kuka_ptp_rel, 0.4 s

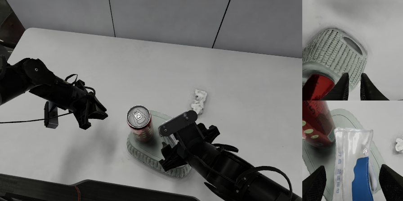R joints 54 76 -44 -25 30 26, 231 -69 177, 51 35 -79, 68 -73 11, 62. L joints -11 86 -52 -39 51 -106, 278 144 146, 12 -52 -84, 88 44 -15, 13. Camera 34 -39 710, 48 9 -87, 18 -98 0

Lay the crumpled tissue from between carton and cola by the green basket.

R: PTP_REL {A1 0.99, A2 -3.07, A3 -0.26, A4 1.19, A5 3.10, A6 -0.86}
R: GRIP(63.2)
L: GRIP(11.8)
